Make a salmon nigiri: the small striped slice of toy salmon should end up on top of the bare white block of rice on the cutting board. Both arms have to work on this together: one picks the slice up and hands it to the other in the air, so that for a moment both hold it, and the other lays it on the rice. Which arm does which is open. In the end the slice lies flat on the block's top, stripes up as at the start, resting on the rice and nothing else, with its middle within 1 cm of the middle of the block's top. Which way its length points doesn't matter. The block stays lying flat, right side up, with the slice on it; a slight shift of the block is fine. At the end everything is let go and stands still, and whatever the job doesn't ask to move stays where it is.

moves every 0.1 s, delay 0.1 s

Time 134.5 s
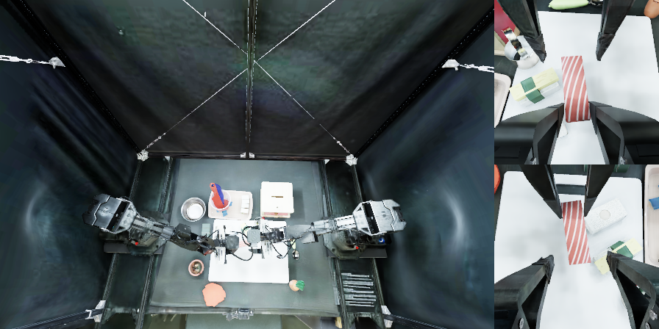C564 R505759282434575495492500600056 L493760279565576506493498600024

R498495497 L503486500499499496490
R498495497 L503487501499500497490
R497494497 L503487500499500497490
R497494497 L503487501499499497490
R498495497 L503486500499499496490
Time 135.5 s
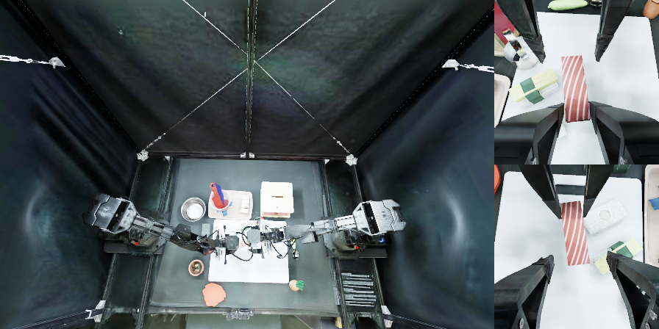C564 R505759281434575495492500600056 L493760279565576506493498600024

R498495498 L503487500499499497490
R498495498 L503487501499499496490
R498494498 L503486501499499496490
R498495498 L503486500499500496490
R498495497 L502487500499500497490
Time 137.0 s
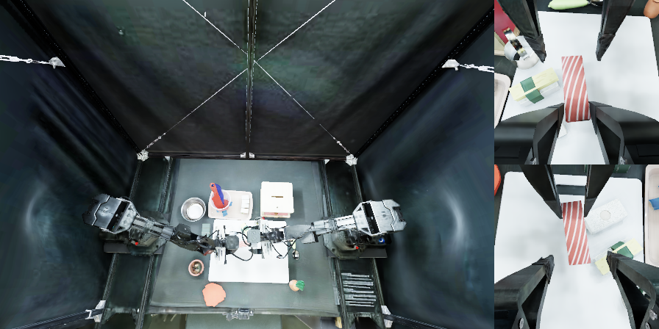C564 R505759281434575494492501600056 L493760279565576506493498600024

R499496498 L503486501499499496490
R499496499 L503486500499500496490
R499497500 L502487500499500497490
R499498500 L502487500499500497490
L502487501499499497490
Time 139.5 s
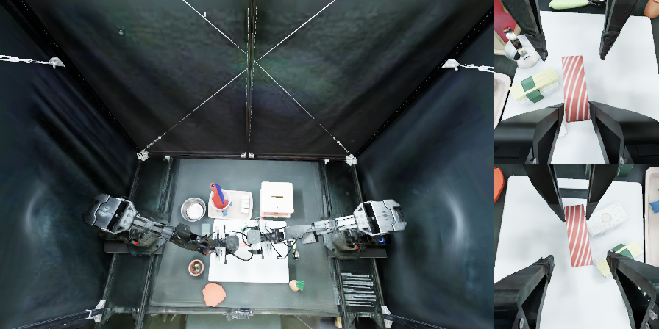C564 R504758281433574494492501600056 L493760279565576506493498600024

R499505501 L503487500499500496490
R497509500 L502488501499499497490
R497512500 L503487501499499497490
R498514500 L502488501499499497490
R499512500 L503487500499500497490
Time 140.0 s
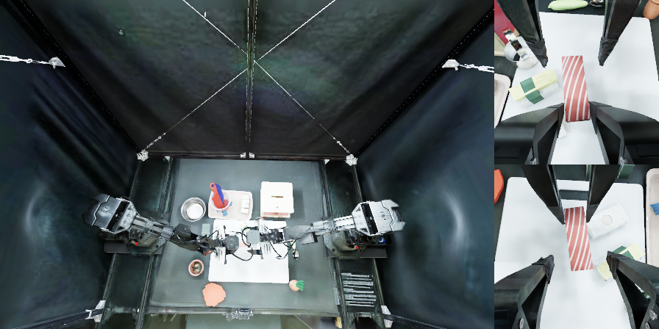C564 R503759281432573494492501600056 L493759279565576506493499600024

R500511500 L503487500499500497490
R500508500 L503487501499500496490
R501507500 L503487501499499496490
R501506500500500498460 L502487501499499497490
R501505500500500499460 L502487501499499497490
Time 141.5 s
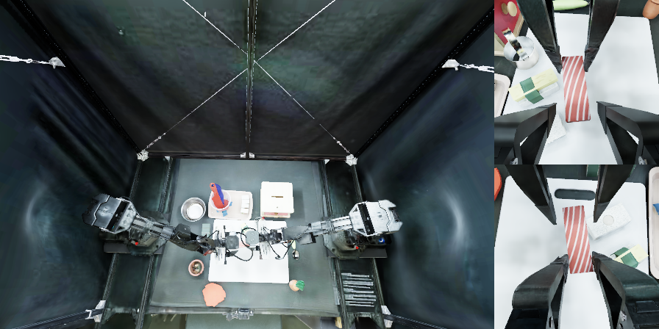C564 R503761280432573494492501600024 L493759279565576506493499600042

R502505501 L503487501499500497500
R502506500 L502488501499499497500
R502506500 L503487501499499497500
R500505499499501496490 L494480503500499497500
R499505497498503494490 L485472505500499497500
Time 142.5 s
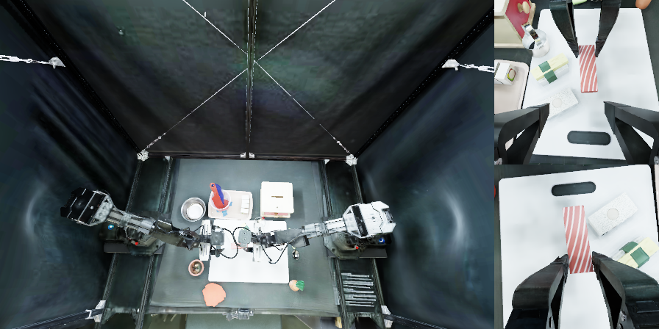C564 R500762278442582497507509599024 L477750283564577504500495600056

R491506502501517489490 L451494510497506501500
R491505504502517491490 L456499505496506500500
R491503505503518492490 L461501502496506499500
R491502507504518494490 L471501500496505499500
R491502508504519495490 L478501499497504499500
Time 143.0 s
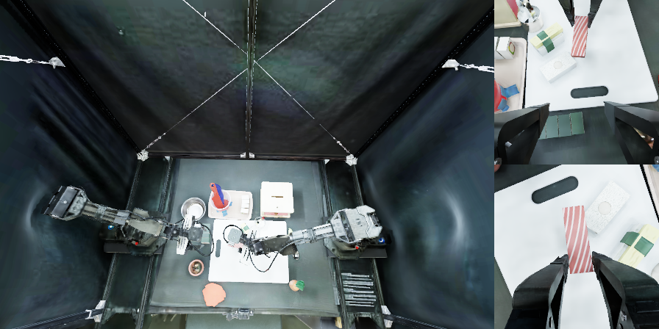C564 R495764279456589511537506593024 L457750285562578494513497599056

R492501509505519497490 L488499500497501499500
R492499509506519498490 L495499501
R493498509506519499490 L500498502
R493498509507519500490 L501498502
R494498509507519501490 L501498503
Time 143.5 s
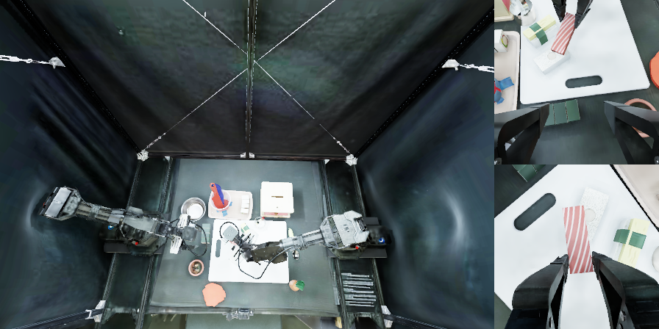C564 R491765282466589529564500577024 L453750284562578490516500599056

R494498509507519502490 L501498502
R494497509507519504490 L501498502
R493496509508518505490 L501498502
R494497508508518506490 L501498502
R494498507508518507490 L501498502
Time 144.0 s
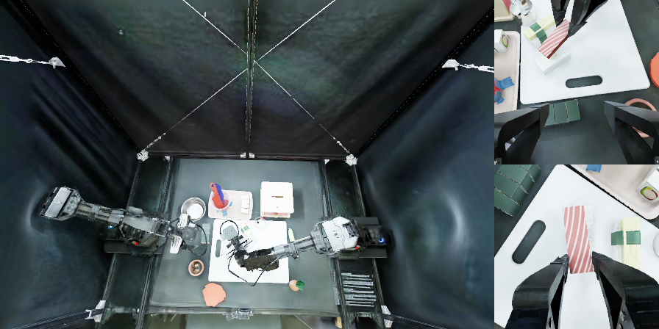C564 R488765285473583548586499551024 L453750284562578490516500599056

R495502506508515506490 L501498502
R496505506508513506490 L501498502
R497508504506509505490 L501498502
R498511503504506504490 L501498502
R501511506503503501490 L501498502
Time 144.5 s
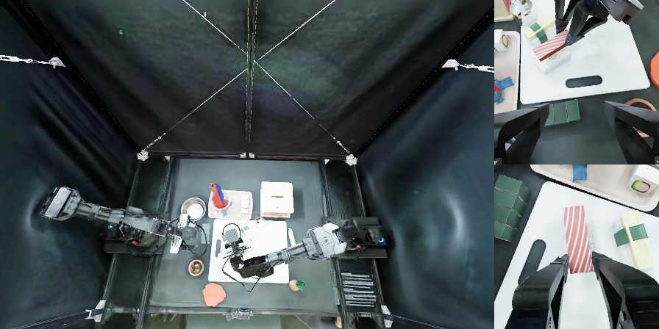C564 R486769286476577559594503534024 L453750284562578490516500599056

R504511509503502498490 L501498502
R504506508502501498490 L501498502
R504503508502501498490 L501498502
R504501508 L501498502
R504500508 L501497501
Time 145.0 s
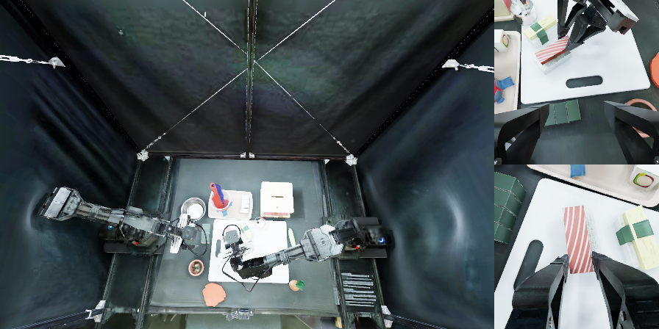C564 R486772287477577560594503533023 L453750285562578490516500599056

R503500508 L500498501
R503500508 L501497501
R503499507
R503499507
R503499507
R503499507
R503499507
R503499507
R503499507
R503499507
R503504511502502499490
R503508514503503498490
R503509514503503498490
R503506513503502499490
R502504511
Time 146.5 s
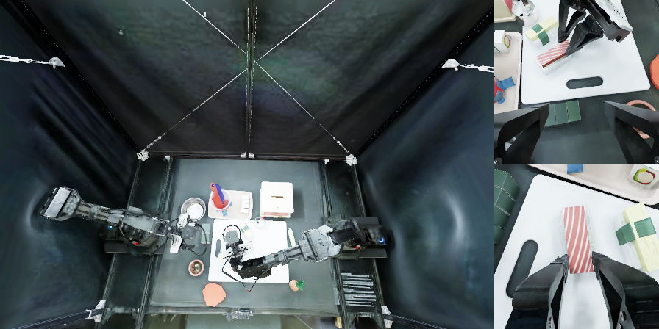C564 R486775288478576561595501533023 L453750285562578491515500599056

R502504510502502499490
R503503509502502498490
R503501509
R503500509502502499514
R503500509501502499511
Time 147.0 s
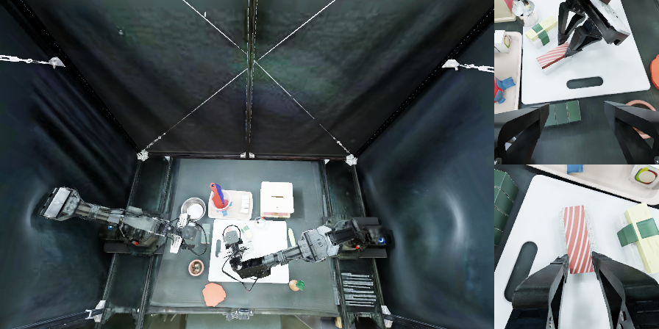C564 R486776288478576562595501532024 L453750285562578491515500599056

R503500509501502499508
R503499509
R503499509
R502499510
R503490508
R503481507
R504465499
R503449492
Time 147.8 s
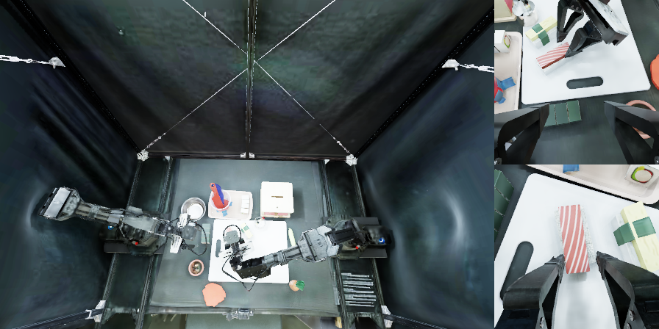C564 R487775288481576562595499531033 L453750285562578491515500599056

R505443483501500502523
R509446475501500501523
R509456477501500501513
R508466483
R505477493
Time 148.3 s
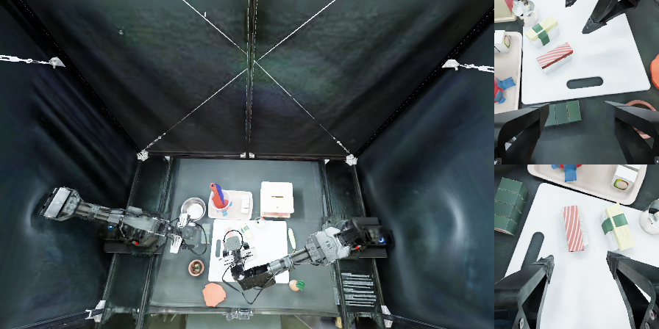C564 R490759280481575563595498531055 L453750285562578491515500599056

R502483499
R501486502
R501488503
R500488503
R500488503
R500487503
R500488503
R500488503
R501488503
R501488503
R501488503
R501488503
R500488503
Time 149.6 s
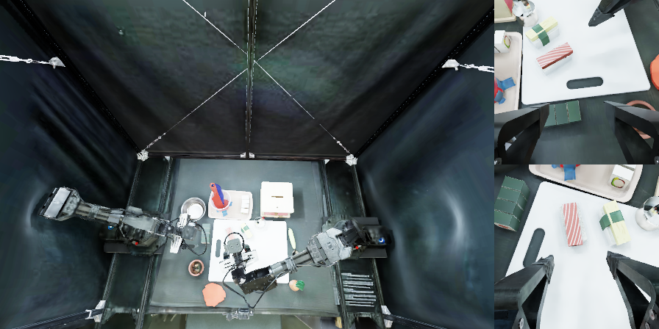C564 R490756278481575563595499531055 L453750285562578491515500599056

R500491503
R500494502
R500495502
R500496502
R500496502
R500496502
R500496502
R500497502
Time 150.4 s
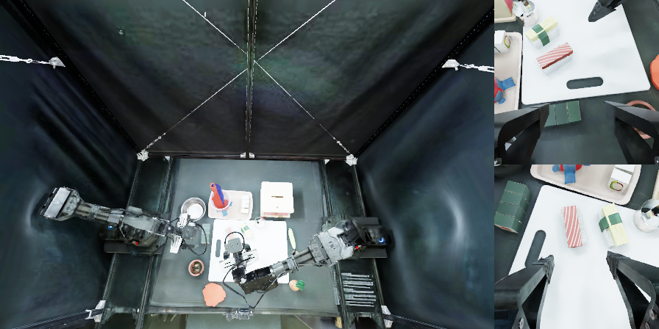C564 R490754278480575563595499531055 L453750285562578491515500599056

R500498501
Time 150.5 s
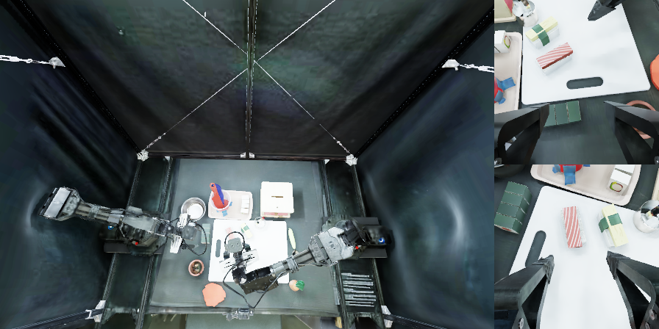C564 R490754278480575563595499531055 L453750285562578491515500599056

done
